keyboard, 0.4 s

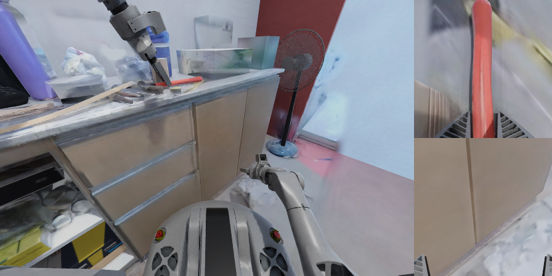R 258 641 621, 0 64 77, 100 1 -1, 119. L -170 120 616, 28 87 40, 58 18 -80, 24. Base. Camera 1034, -1 55 84, 100 2 0

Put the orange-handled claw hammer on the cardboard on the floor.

L> d6 w5 e1 x24
